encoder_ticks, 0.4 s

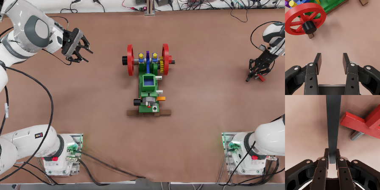R joints -8 28 -12 -119 15 115 7, 423 -638 37, -42 30 -85, -58 -81 0, 14. L joints 16 -21 -28 -139 -41 118 131, 423 320 300, -1 -42 -91, -86 47 -21, 43. Camera -47 30 1042, 33 2 -94, -1 -100 -3
1957,2361,1917,694,2219,3362,2126,14,2233,1806,1733,469,1584,3388,3536,43

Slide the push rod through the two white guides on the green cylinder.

1948,2211,1908,634,2201,3252,2086,0,2233,1806,1733,469,1584,3388,3536,43
